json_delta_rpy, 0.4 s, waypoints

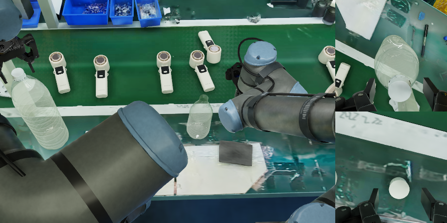R 410 -197 42, 0 1 -100, 25 -97 -1, 58. L 382 424 321, 1 0 -100, -49 87 0, 65. Camera -199 57 985, 57 -1 -82, -3 -100 0

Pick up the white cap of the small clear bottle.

{"right": {"position": {"x": -1.1, "y": -0.1, "z": -27.3}, "rotation": {"roll": -0.1, "pitch": 0.2, "yaw": 0.0}, "grip": 0.62}, "left": {"position": {"x": -0.7, "y": -0.4, "z": 17.2}, "rotation": {"roll": 0.0, "pitch": 0.5, "yaw": 0.0}, "grip": 0.91}}
